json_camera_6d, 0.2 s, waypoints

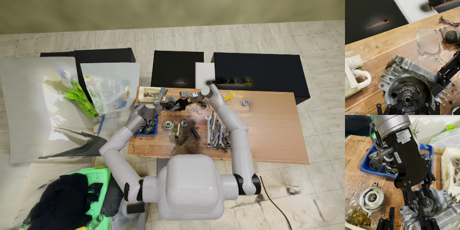R 26 -60 1163, -81 34 47, -19 -92 34, 40. L -29 -78 1197, 46 -24 85, 85 40 -35, 18. Camera 1220, -1 -32 -95
{"right": {"position": [0.026, -0.060, 1.163], "rotation": [-0.546, -0.182, -0.817, -0.195, -0.922, 0.336], "gripper": 0.040}, "left": {"position": [-0.029, -0.078, 1.197], "rotation": [0.257, -0.886, -0.387, 0.848, 0.398, -0.349], "gripper": 0.018}}

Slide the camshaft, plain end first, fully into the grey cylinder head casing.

{"right": {"position": [0.020, -0.066, 1.150], "rotation": [-0.541, -0.176, -0.822, -0.196, -0.924, 0.327], "gripper": 0.041}, "left": {"position": [-0.030, -0.076, 1.195], "rotation": [0.249, -0.887, -0.388, 0.845, 0.395, -0.361], "gripper": 0.000}}
